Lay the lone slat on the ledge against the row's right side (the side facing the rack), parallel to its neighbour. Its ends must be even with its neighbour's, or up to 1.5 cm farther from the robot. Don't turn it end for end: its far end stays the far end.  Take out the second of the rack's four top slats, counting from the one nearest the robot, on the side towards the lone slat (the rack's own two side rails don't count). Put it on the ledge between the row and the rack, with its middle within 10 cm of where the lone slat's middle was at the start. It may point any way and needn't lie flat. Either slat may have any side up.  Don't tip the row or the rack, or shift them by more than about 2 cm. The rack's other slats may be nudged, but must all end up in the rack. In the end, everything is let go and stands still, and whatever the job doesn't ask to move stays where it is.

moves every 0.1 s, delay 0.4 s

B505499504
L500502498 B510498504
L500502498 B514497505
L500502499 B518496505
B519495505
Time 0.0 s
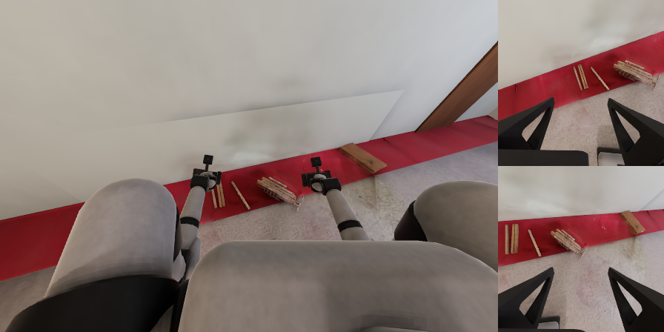C546 R583658378514565575598479500089e571605261 L442658379489566574598517499089e452605262

L500502498 B519495505
B519495505
B519495505
B519495505
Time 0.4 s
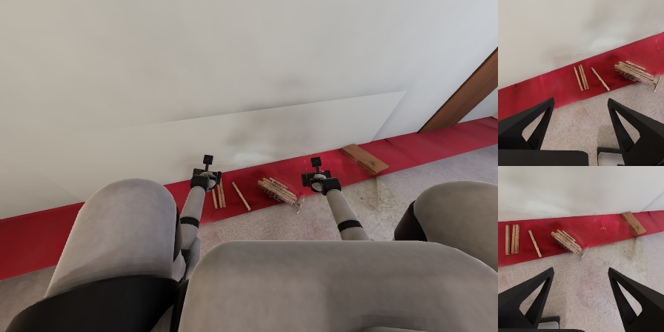C546 R583658378514565575598479500089e571605261 L442658379489566574598517499089e452605262

B519495505
B519495505
B519495505
B519495505
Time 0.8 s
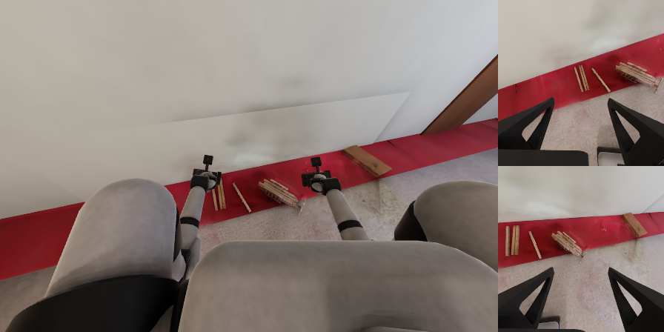C546 R583658378514565575598479500089e571605261 L441658379489566574598517499089e452605262

B519495505
B519495505
B519495505
B518495505
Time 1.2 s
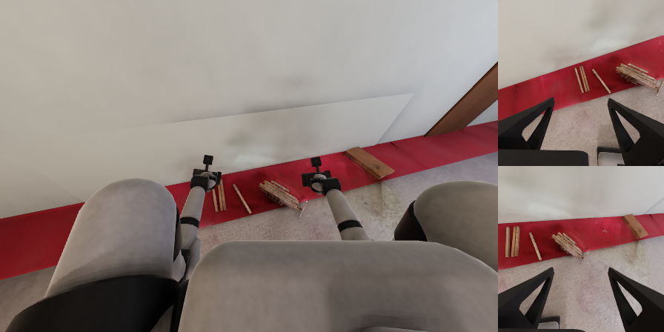C546 R583658378514565575598479500089e571605261 L441658379489566574598517499089e452605262

B518496505
B518496505
B519495505
B519495505
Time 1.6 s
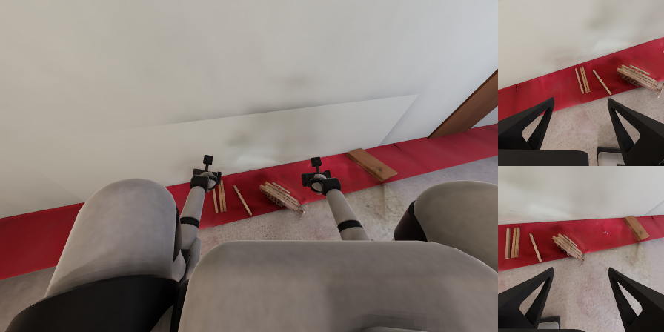C546 R583658378514565575598479500089e571605261 L441658379489566574598517499089e452605262

B519495505
B519495505
B519495505
B519495505
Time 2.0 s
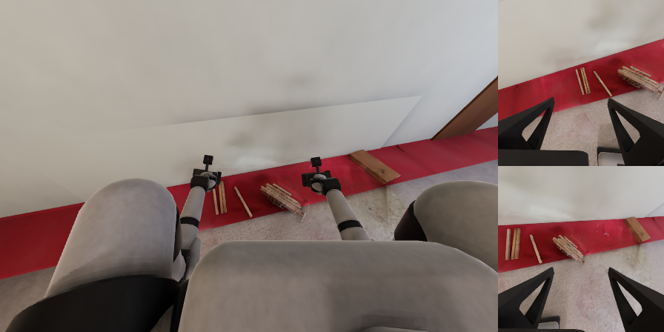C546 R583658378514565575598479500089e571605261 L441658379489566574598517499089e452605262

B519495505
B519495505
B519495505
B519495505
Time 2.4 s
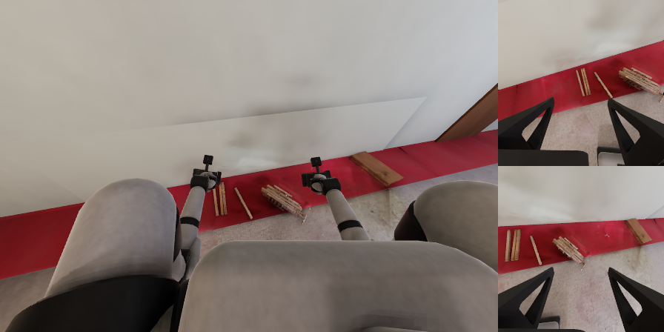C546 R583658378514565575598479500089e571605261 L441658379489566574598517499089e452605262

B519495505
B519495506
B518495505
B518495505
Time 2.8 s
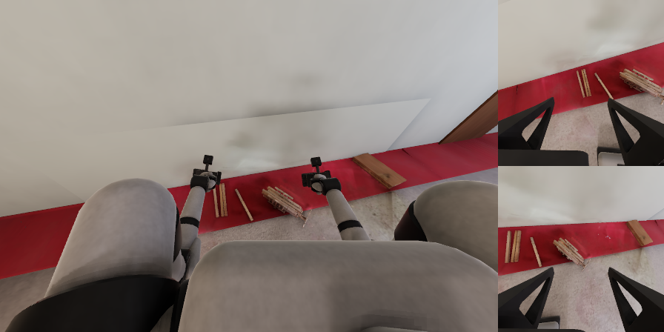C546 R583658378514565575598479500089e571605261 L441658379489566574598517499089e452605262

B518495505
B519495505
B519495505
B519495505
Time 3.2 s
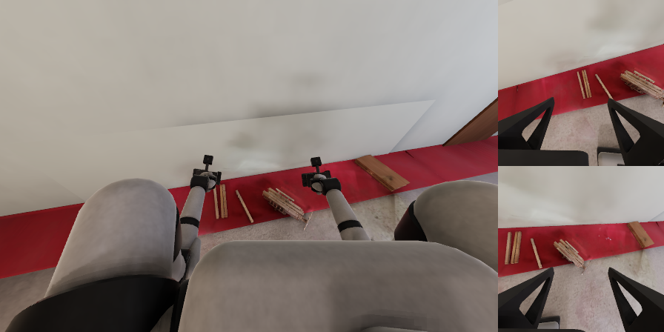C546 R583658378514565575598479500089e571605261 L441658379489566574598517499089e452605262

B519495505
B519495505
B519495505
B519495505
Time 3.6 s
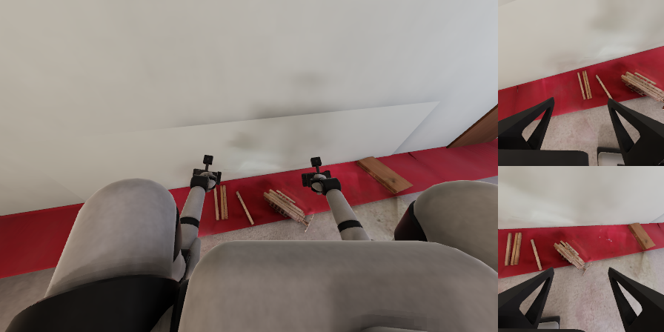C546 R583658378514565575598479500089e571605261 L441658379489566574598517499089e452605262

B519495505
B519495505
B519495505
B518495505
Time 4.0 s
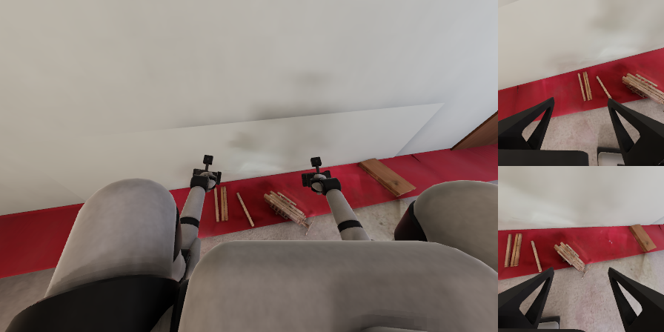C546 R583658378514565575598479500089e571605261 L441658379489566574598517499089e452605262

B518495505
B518495505
B519495505
B519495506
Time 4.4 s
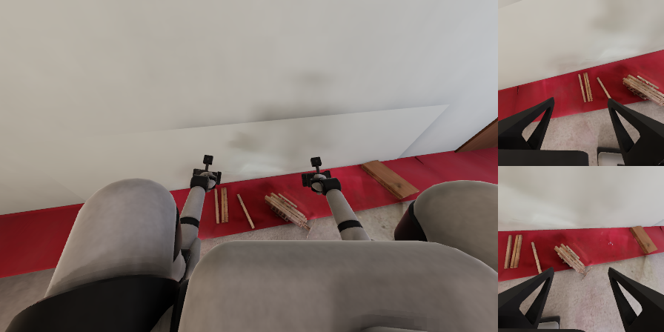C546 R583658378514565575598479500089e571605261 L441658379489566574598517499089e452605262

B519495505
B519495505
B519495505
B519495505
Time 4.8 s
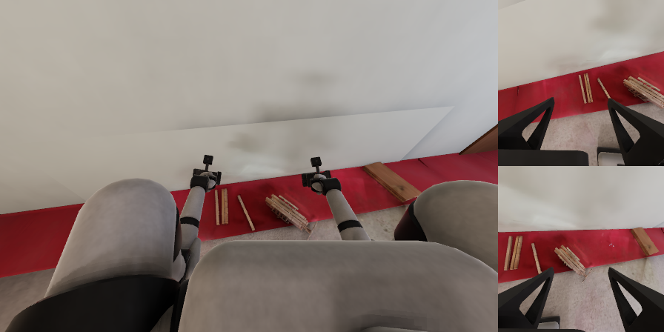C546 R583658378514565575598479500089e571605261 L441658379489566574598517499089e452605262

B519495505
B519495505
B518495505
B518495505
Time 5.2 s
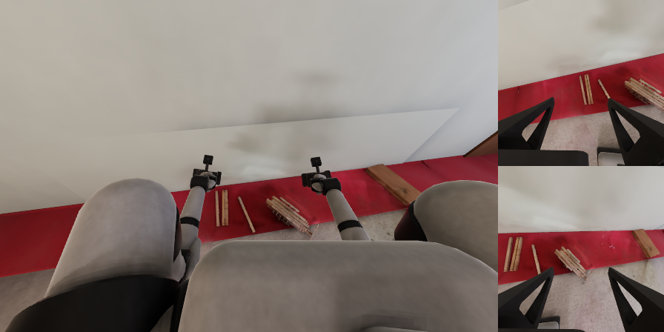C546 R583658378514565575598479500089e571605261 L441658379489566574598517499089e452605262

B518495505
B519495505
B519495505
B519495505
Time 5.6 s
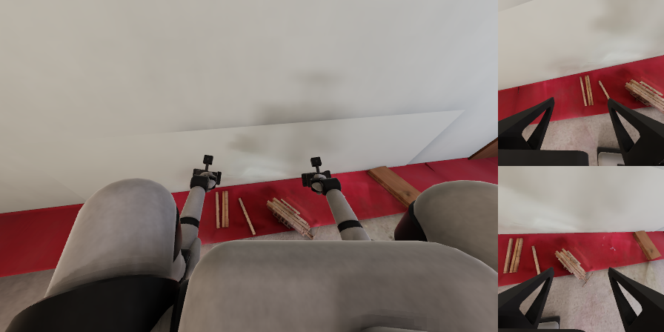C546 R583658378514565575598479500089e571605261 L441658379489566574598517499089e452605262

B519495505
B519495505
B519495505
B519495505
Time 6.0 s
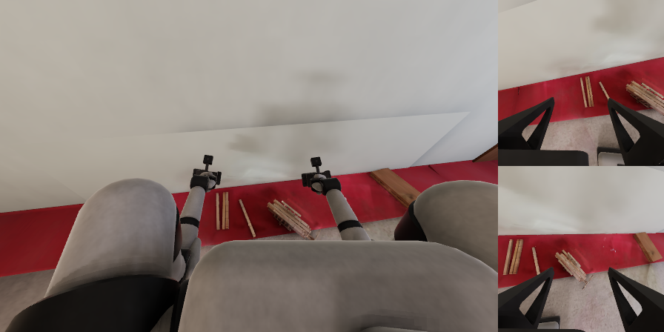C546 R583658378514565575598479500089e571605261 L441658379489566574598517499089e452605262

B518495505
B518495505
B518495505
B519495506
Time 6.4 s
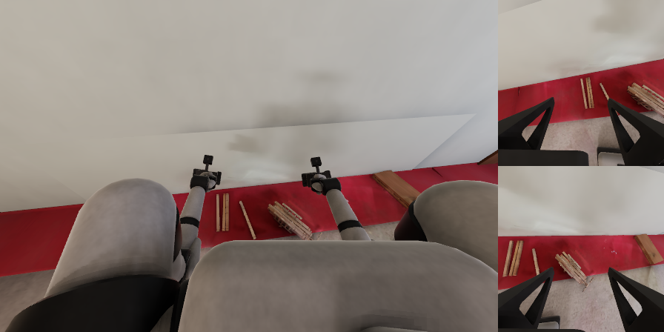C546 R583658378514565575598479500089e571605261 L441658379489566574598517499089e452605262

B519495506
B519495505
B519495505
B519495505
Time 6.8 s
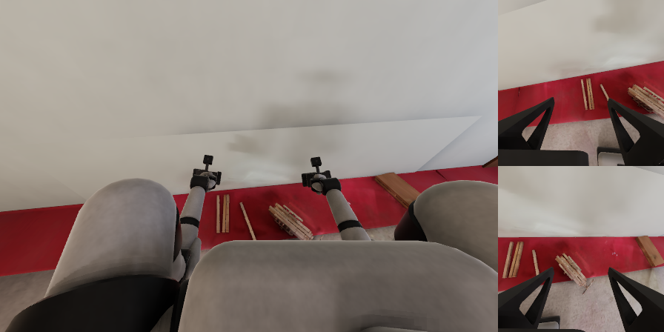C546 R583658378514565575598479500089e571605261 L441658379489566574598517499089e452605262

B519495505
B518495505
B518495505
B518495505
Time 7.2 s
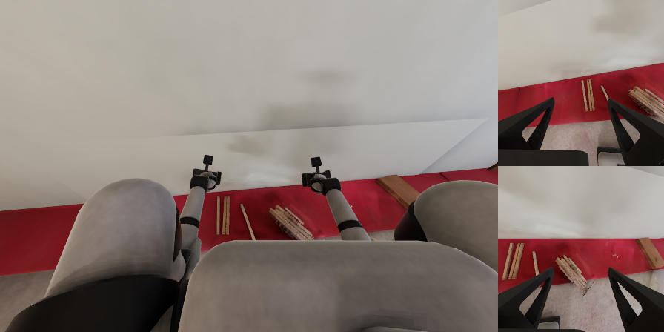C546 R583658378514565575598479500089e571605261 L441658379489566574598517499089e452605262

B519495505
B519495505
B519495505
B519495505
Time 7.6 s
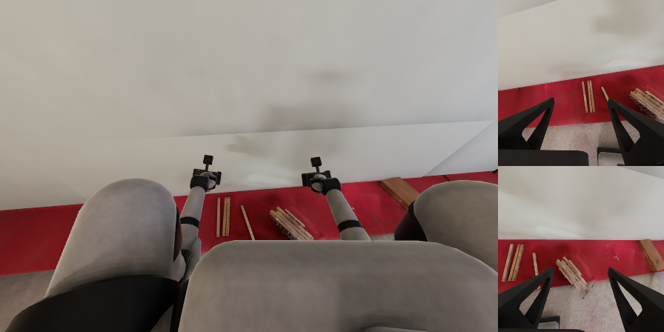C546 R583658378514565575598479500089e571605261 L441658379489566574598517499089e452605262

B518495505
B518495505
B519495505
B519495505
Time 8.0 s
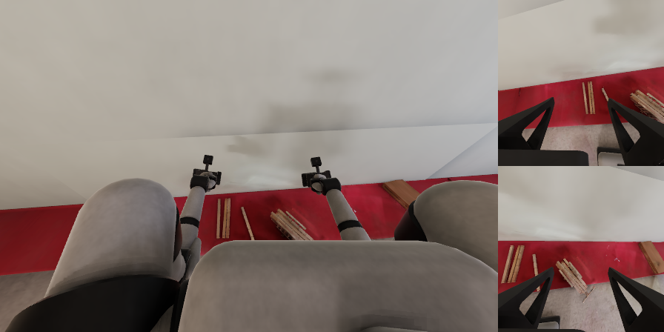C546 R583658378514565575598479500089e571605261 L441658379489566574598517499089e452605262

B519495505
B519495505
B518495505
B518495505
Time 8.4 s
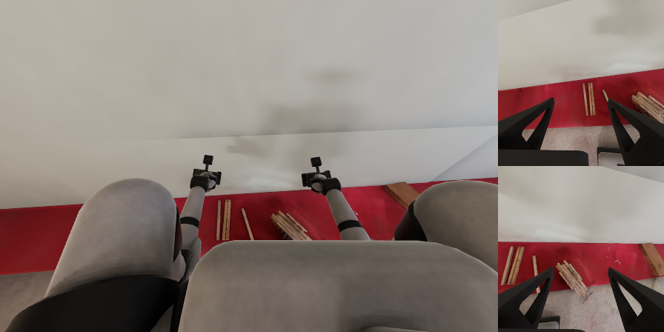C546 R583658378514565575598479500089e571605261 L441658379489566574598517499089e452605262

B518495505
B519495505
B519495505
B519495505
